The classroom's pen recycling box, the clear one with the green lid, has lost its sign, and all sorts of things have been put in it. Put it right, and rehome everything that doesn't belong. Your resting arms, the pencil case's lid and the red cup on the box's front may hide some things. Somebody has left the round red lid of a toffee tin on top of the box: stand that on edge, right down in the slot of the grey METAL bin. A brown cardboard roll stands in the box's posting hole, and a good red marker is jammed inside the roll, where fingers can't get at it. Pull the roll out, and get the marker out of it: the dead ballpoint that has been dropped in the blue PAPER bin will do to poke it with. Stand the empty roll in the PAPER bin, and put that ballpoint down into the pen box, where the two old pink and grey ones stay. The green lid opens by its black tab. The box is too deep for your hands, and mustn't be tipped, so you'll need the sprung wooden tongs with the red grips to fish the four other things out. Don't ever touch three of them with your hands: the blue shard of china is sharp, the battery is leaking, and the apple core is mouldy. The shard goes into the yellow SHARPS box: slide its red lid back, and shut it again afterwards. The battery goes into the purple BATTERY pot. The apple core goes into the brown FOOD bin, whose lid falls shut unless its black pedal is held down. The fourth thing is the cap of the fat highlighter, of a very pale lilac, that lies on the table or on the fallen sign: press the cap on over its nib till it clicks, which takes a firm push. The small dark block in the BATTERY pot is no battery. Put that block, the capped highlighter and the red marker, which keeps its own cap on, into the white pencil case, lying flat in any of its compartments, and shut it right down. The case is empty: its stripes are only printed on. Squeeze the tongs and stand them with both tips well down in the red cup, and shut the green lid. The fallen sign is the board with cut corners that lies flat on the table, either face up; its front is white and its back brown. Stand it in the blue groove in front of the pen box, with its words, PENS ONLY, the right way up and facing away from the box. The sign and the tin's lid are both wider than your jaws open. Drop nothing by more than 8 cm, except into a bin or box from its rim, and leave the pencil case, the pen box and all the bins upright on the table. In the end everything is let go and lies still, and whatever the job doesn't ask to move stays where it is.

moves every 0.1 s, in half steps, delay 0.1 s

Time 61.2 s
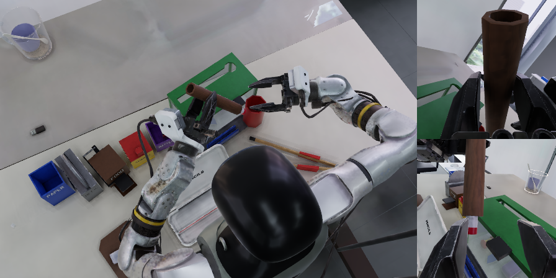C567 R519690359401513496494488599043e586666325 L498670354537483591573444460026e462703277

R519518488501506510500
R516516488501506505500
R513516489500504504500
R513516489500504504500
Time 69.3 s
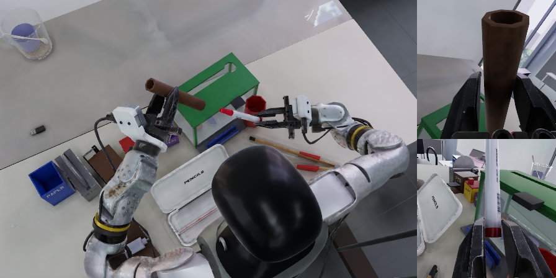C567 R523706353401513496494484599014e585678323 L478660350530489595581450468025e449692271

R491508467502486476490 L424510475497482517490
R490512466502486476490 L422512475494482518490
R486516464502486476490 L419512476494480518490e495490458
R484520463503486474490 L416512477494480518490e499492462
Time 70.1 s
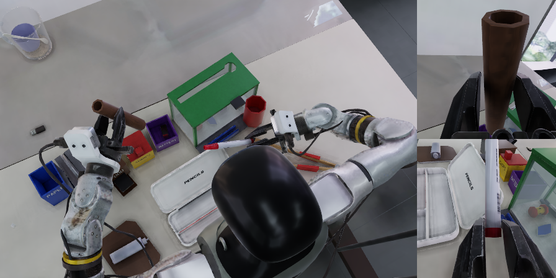C567 R518712340411542480473487595014e586668325 L451665341511501599594468490026e446686255

R481526461503486474490 L411510474492478518490
R483526462503486474490 L411510474492478518490
R487524462503486474490 L412512472491476516490
R489520463503486474490 L410512471491476516490
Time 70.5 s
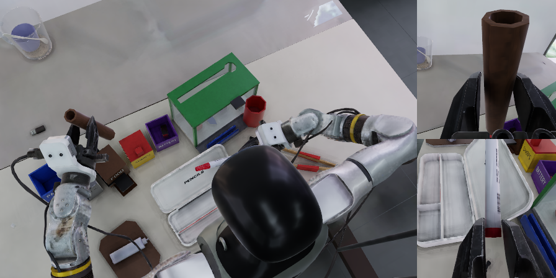C567 R514717333422556473461490592014e585666326 L436668337497507600598479504026e446682250

R489518463503486474490 L410510471491476516490
R491516464503486474490 L409510470489476515490
R492514465502486473490 L411510469489474515490
R494514466502486473490 L412512468488474514490
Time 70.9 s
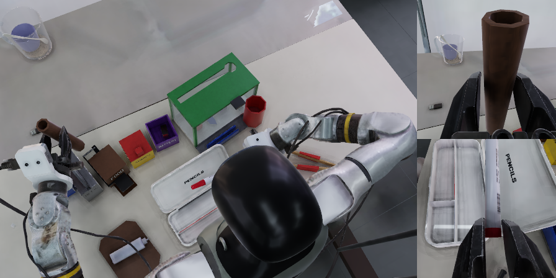C567 R513719327432566469454494588014e583667328 L423670333485512598598487516026e445680248

R495530469501486475490 L415520467488472514490
R498544471501488478490 L419526469489472512490
R499546478502490480490 L429530471490474510490
R503530488503494488490 L452522479492482507490
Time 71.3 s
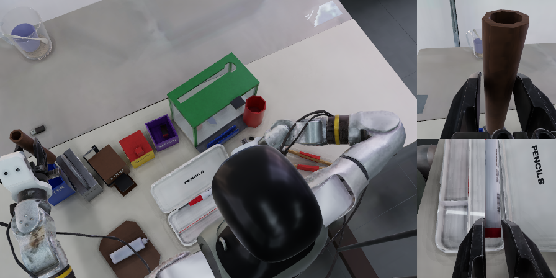C567 R511725322444574464447500585014e580671331 L410673328470517594595495531026e445678247

R502514497501496494490 L472526484494484503490
L484532488495484501490
L490534490495486501490
L491526492496488502490
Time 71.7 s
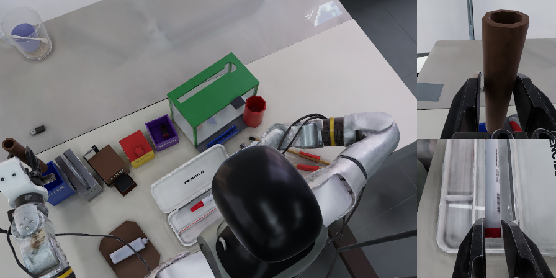C567 R512728321448577463445503584014e579673332 L405679326461520590592497540026e446680246

L491522492497490501490
L493518492497492501490
L493518492497492501490
L495518493496492502490
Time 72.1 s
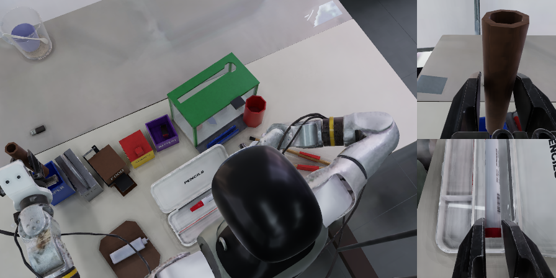C567 R511727321448577463445502583014e579673332 L404682325457522588589497545026e447682246

L494518494496492502490
L494514494496494502490
L494508494
L497504494
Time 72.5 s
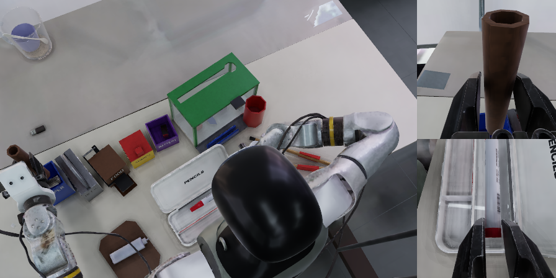C567 R511727321448577463445502583014e579673332 L404685325454523586588498548026e447683246

L497502494
L496502495
L496500495
L496500495
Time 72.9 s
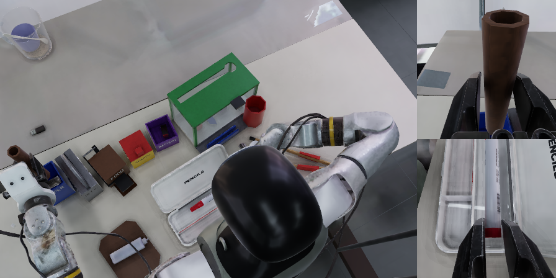C567 R511727321448577463445502583014e579673332 L404685325454523586588498548026e447683246

L498500496
L498498496
L498496499
L498496499
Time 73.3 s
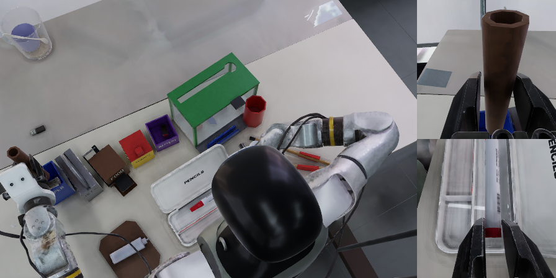C567 R511727321448577463445502583014e579673332 L403686324453523585588499548026e448683246

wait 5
R502514501503500499490 L501524503
R502530504504502498490 L501550503
R501536505 L501570503
R502534504 L500572500
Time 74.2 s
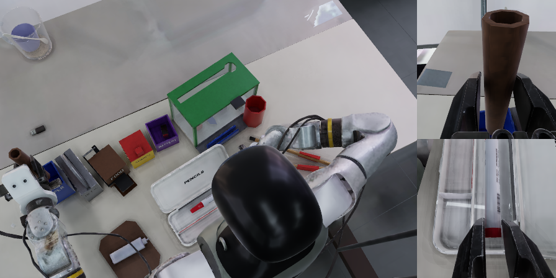C567 R511730321448578464444502583014e578675332 L403689325453522585587499549026e449685246

R503526502 L502560501
R503518502 L502540501
R502508501 L503536499
R502504501 L503534499
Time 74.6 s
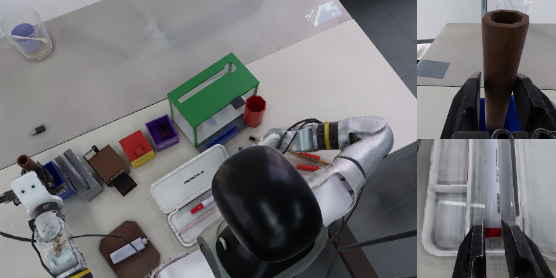C567 R511734321448578465445501583014e578677332 L403698325452522585587500549026e451689246

R504504500 L504536500
R503504499 L503532502
R503504499 L503530502
R504504500 L503528502
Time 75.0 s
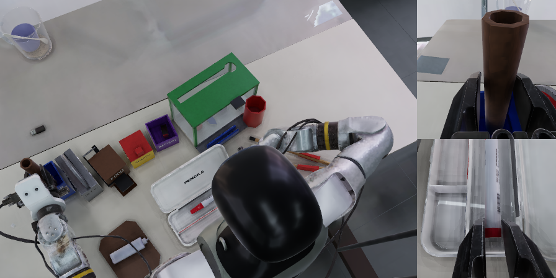C567 R511734321448578464445501583014e578677332 L403702324452522585587500549026e452691247

R504504500 L505524503
R503502502 L505524503
R503502502 L505516503
L505512503
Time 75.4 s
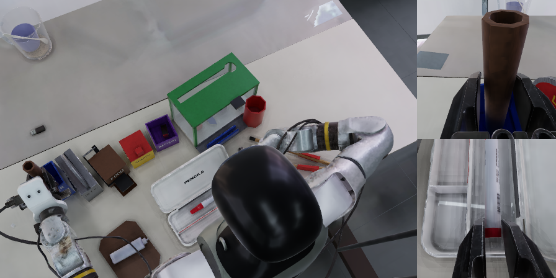C567 R511734321448578464445501583014e578677332 L403705324452523585587500549026e452692247

L507506504
L507506504
L507508504
L507508504
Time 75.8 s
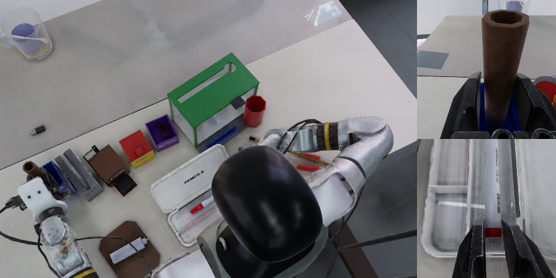C567 R511734321448578464445501583014e578677332 L403706324452523585587500549026e452693247

L505504503
L503502502
hold
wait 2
R500500500501500498514 L502500501501500498520
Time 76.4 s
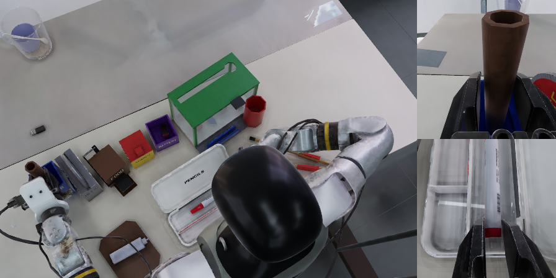C567 R511734321448578465445501583014e578677332 L403706324453523585587499549026e453693247

R500500500501500498508 L500500500501500498520
R500500500501500498505 L500500500501500498515
hold
hold
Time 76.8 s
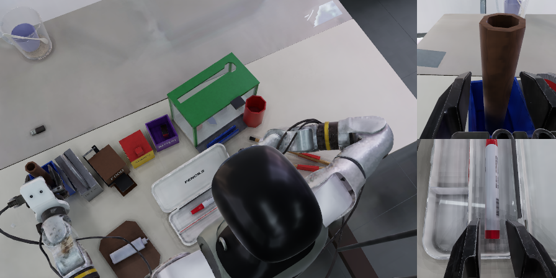C567 R511734321449578465445501583021e578677332 L404706324453523585587499548043e453693247

hold
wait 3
R505474503 L511494474497502501500
R512448507 L526488448496506500500
R509434508 L534480441495508501500
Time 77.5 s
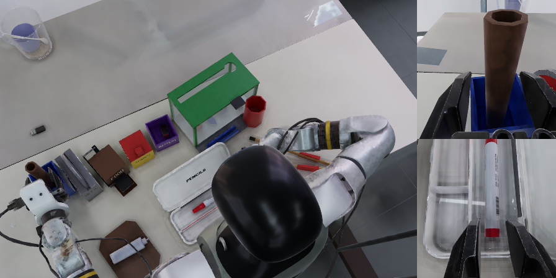C567 R514733323451580467446502584021e579675331 L404707321453525585588499548043e453692245

R493430508496504519500 L527474449492518502500
R493440517497516526500 L519478451483530502500
R488456525496526530500 L517484459477536503500
R482468531497530533500 L517490466477536500500
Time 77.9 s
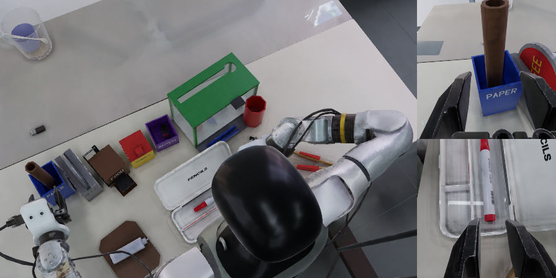C567 R517725326446578470453502588021e583666329 L410704312465532588593503536043e455684235

R478474534499532534500 L534496485476536498500
R480474535501532535500 L548498500475536495500
R480470530500528532500 L563500518477532491500
R480468527502526529500 L571500529480528491500
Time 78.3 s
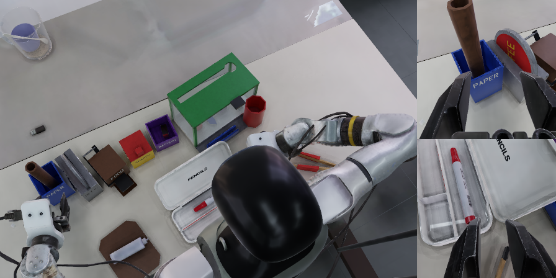C567 R517723332430569482473498596021e585664326 L417703310486545588599506513044e452676234

R481468526501522526500 L569504533484524491500
R481468521499520525500 L570508536484522491500
R481466521500520523500 L569510537484520491500
R479464520502520524500 L570512538483520493500
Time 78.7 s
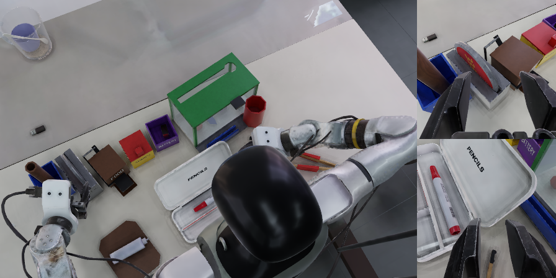C567 R516721336421561493488496599021e586664325 L429701318503552585600502496044e449672237

R483468513502514520500 L549518524486514492500
R481466512501514522500 L546524524485514494500
R480460514500516523500 L550528534481518496500
R479456516499520525500 L562528541479522497500
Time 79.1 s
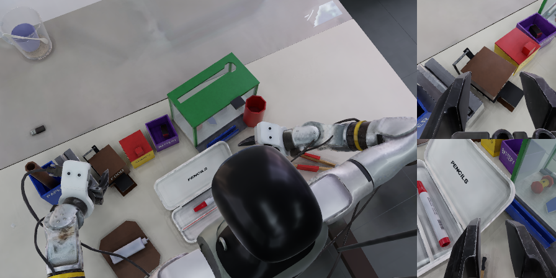C567 R514718339416554502499495600021e586663324 L440701325514556582599499483044e445671244

R482464511500514521500 L542536520480514495500
R485464514500516521500 L536548518478514501500
R488462521500520523500 L537546533480518507500
R489460524500520523500 L537542540482522508500
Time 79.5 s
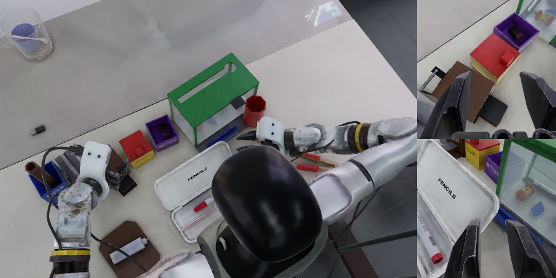C567 R514714342413547512511496599021e587663324 L449704333525562575596497471044e443674253

R496462530502522524500 L530552536478520510500
R503466534502522524500 L523554536479520513500
R508470535501522522500 L519548534481518512500
R502472524502514517500 L505538519485510510500
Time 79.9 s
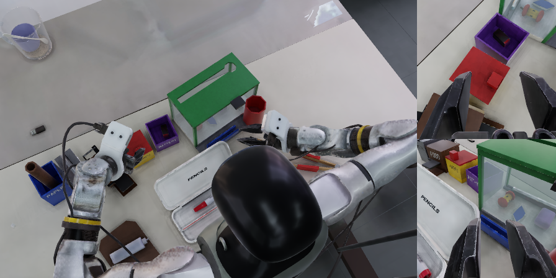C567 R515711348411539524525498597021e587663323 L457710341533569564590498456044e442677266

R505478524501512514500 L497524505492504507500
R508482526501512514500 L493512500
R510484527502514513500 L495502501
R507484520502510513500 L495500501
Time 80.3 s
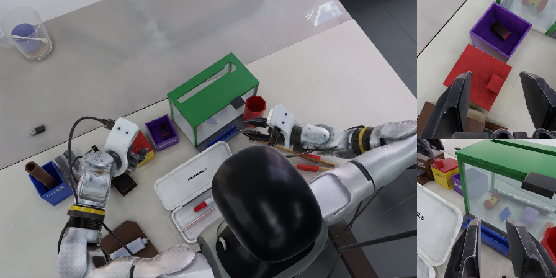C567 R517710352412535532533499594021e588663323 L458714342533574559588498453044e442678271

R506484517502508513500 L496498502
R504484516502508513500 L496498502
R504486516501508510500 L496500502
R504486514501508510500 L496500502
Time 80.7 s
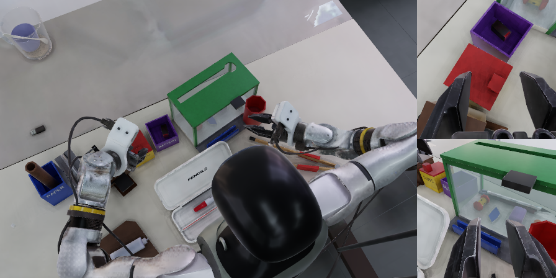C567 R520710355413533537539500592021e588664322 L458714342532574559588499453044e442678271

R502486513501506510500
R499486509501504510500
R497486505502502508500
R495486501502500508500
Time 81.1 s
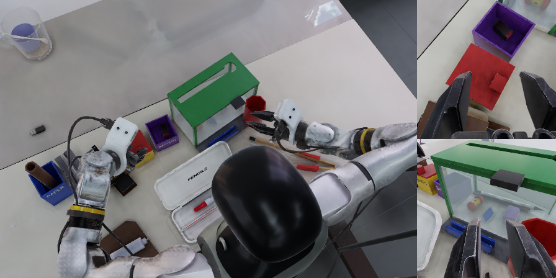C567 R521710357414532540542500591021e588664322 L457714342532574560589499454044e442678271

R493486500502500508500
R493486500502500508500
R494486499501500505500
R496490500
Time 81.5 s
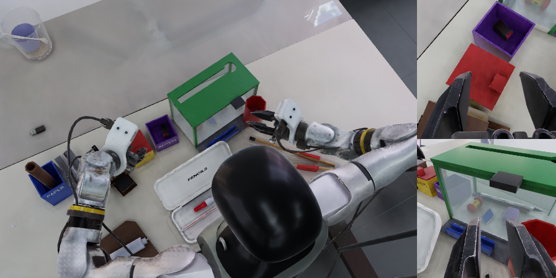C567 R521709357413530540542501591021e588665322 L457714342532574560589499454044e442678271

R496492500
R497494501
hold
hold
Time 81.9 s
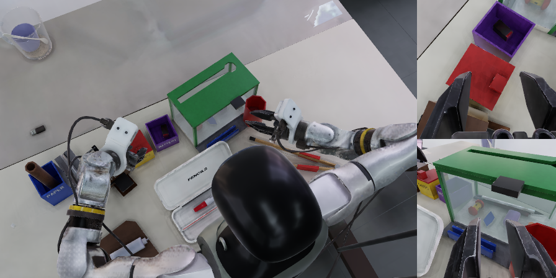C567 R520708357413529540542501591021e588664322 L457714342532574560589499454044e442678271

hold
hold
R484502523502500501479 L502518501500500500489
R469506545502500501479 L503538499500500500489
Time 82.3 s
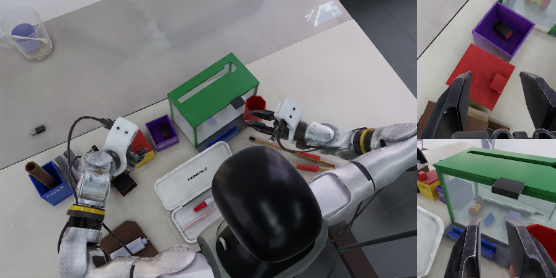C567 R520708357413528540542501591015e588665322 L458714342532574560588499453041e442678271

R471498546500500500492 L499538502498500499494
R483490534499502497500 L494528503
R491468520500506500500 L491514508
R492452514502508504500 L490506513
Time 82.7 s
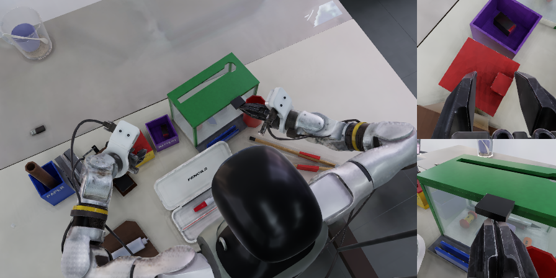C567 R515706364413528541543501590000e586667324 L457720343533574559588498453034e444680273

R488430514506510510500 L480502530
R481422517506512513500 L470502543
R473416526508514514500 L462502550
R469420533508514514500 L461504544
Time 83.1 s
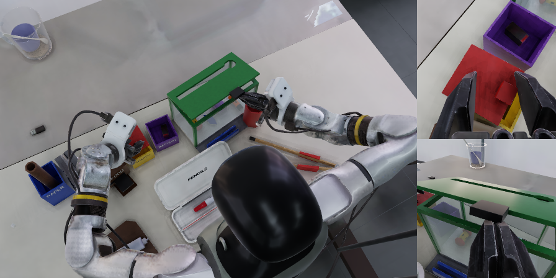C567 R513694367415522548549501587000e586662325 L454719351534573559588498452034e445680278

R477442528506510510500 L467506529
R475450534505512507500 L474508517
R468450544506514510500 L480508511
R471456539507512508500 L483508506
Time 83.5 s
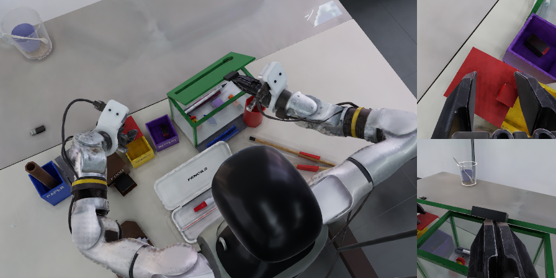C567 R508685372417516554554501584000e584662327 L451719356534573560588498452034e447679284

R470468547508512507500 L486506501
R465468556508514507500 L489506498
R472474548506512506500 L489506498
R478484545508512502500 L494484490
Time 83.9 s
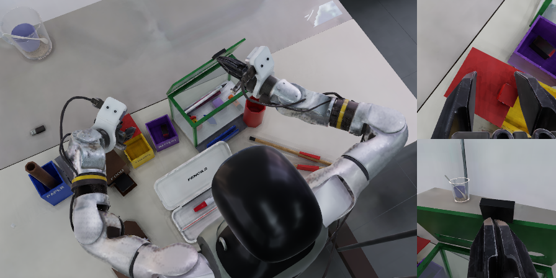C567 R501679380420509559560503580000e580668331 L450719357534573560588498452034e447678286

R477490544508512502500 L497466485
R476490542508510502500 L506460485
R481494537506508501500 L512472495
R484496532506508501500 L507486500
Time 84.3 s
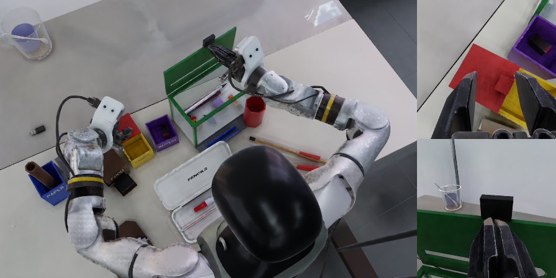C567 R497678386423506564564502577000e575673335 L449715355532574559588499453034e446676284

R484494528505506503500 L502494501
R490492522506506501500 L499494502
R490492517506504501500 L499494502
R488492516506504501500 L499494502
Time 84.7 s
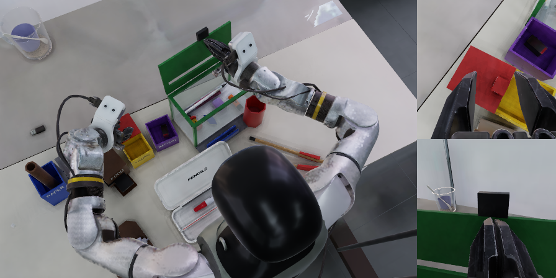C567 R495679391426505567567502574000e571676337 L450714355532574559588499453034e446676284

R487492515505504503500
R487490515505502503500
R490490513505502503500
R493488508506500501500
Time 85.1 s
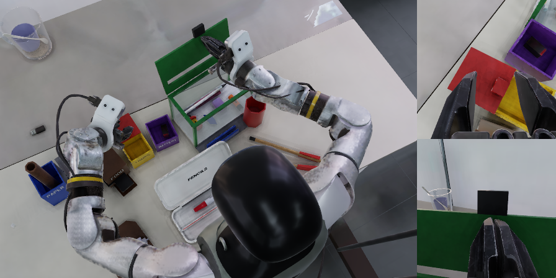C567 R493680393427504568568502573000e569677338 L450714355532574559588499453034e446676284

R494486503506500501500
R495484501
R495484501
R494484499
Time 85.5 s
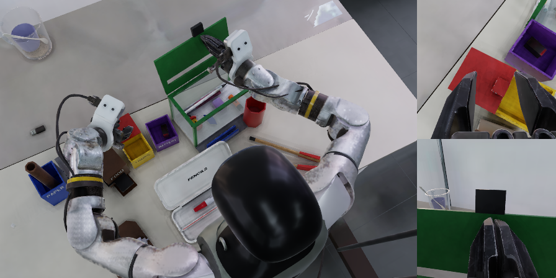C567 R493680393427504569569501573000e568677339 L450713355532574559588499453034e446676284

R494484499
R496488500
R497492501
R499494502
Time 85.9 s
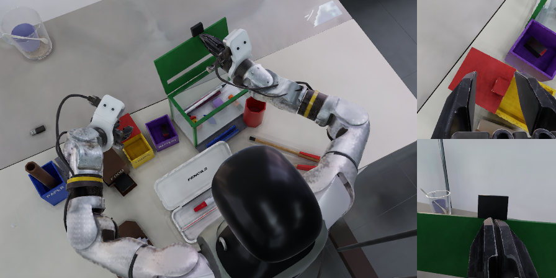C567 R493678393427502568568501573000e568677339 L450713355532574559588499453034e446676284

R500496500
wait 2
R512504484495512509540 L521494503500486496490
R525512466489526515540 L542486508500472493490
R532516454486534520540 L558490511500464488495
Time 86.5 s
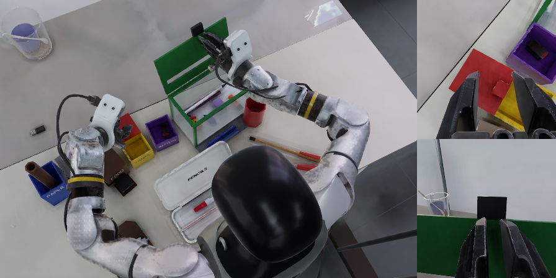C567 R494679392430501572572504569021e568678338 L451712356529573561591498458027e446677284

R534514453488538521523 L556500511500462488500
R532512456488538521510 L549512512501462487500
R532514456486536520500 L540520511503462488500
R532518461486536517500 L531524506503462488500
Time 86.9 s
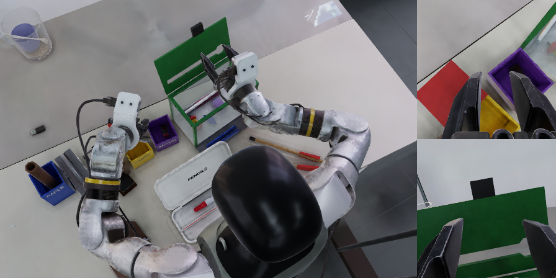C567 R500681385449500586585519550053e569683335 L460713359519571567598492481024e450683286

R531522462486536517500 L530522501504462489500
R530520469484536516500 L526514492503460490500
R528518472483536518500 L527510486501460491500
R524516482481534517500 L525508480501462491500
